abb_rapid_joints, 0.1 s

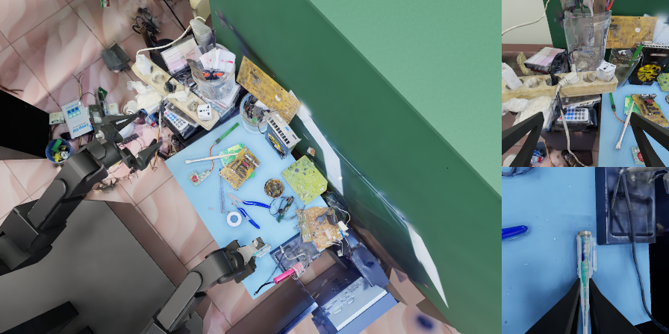R joints -7 -1 11 -87 18 -19 75, 423 -201 18, 39 -32 -86, -17 -95 27, 9. L joints -1 -6 2 114 6 1 -43, 447 238 198, 94 2 -34, 2 -100 1, 99. Camera 505 -105 933, 11 12 -99, 74 -67 0
T_ROB_R: MoveAbsJ [-7.3,-1.3,11.1,-87.4,18.5,-18.9,74.8], vmax, fine, tool0;
T_ROB_R: g_MoveTo 9.4;
T_ROB_L: MoveAbsJ [-0.6,-5.7,2.2,113.6,6.0,1.3,-42.8], vmax, fine, tool0;
T_ROB_L: g_MoveTo 99.3;

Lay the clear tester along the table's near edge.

T_ROB_R: MoveAbsJ [-8.1,-0.5,12.1,-93.4,19.4,-16.8,79.9], vmax, fine, tool0;
T_ROB_R: g_MoveTo 0.0;
